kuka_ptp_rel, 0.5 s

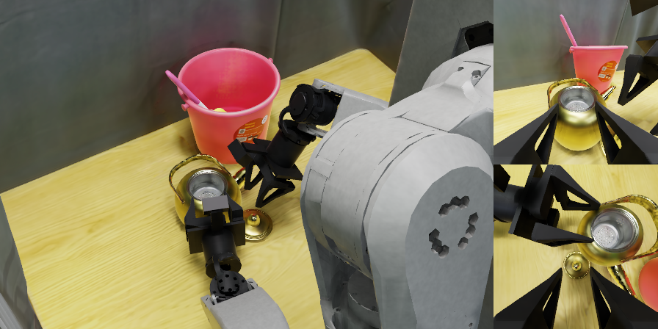R joints -4 -15 34 101 37 -41 70, 418 63 100, 4 54 -84, 99 -15 -6, 44. L joints -26 9 -6 -98 4 -16 13, 452 143 97, 93 -37 -5, -37 -93 0, 59. Camera -176 465 1014, 55 -35 -76, -54 -84 0

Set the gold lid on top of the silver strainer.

R: PTP_REL {A1 5.38, A2 5.83, A3 -5.23, A4 -0.81, A5 4.79, A6 -2.40, A7 -2.53}
R: GRIP(45.3)
L: GRIP(59.9)
